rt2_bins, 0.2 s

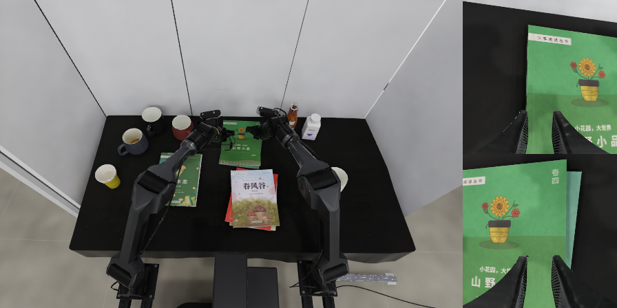R 522 -129 75, 44 19 -87, -6 -97 -24, 19. L 524 23 70, 52 -25 -81, -7 -96 25, 20. Camera -117 3 970, 52 -2 -85, -2 -100 1

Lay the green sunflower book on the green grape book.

0 133 127 128 129 128 128 209 132 127 128 129 127 129 207
